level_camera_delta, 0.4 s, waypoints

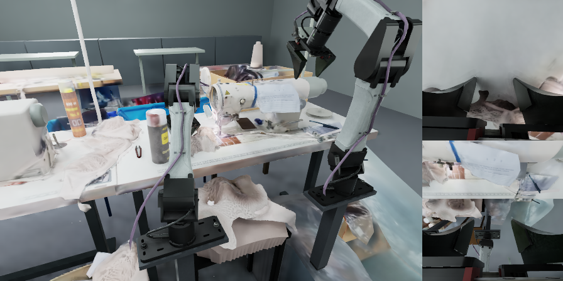R 337 167 844, -17 88 45, 94 0 35, 87. L -130 462 933, -41 83 37, 68 1 74, 86. Camera 480, 0 46 89, 100 0 0

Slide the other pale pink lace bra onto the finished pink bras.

R500500500500500500500 L541502448493502493501
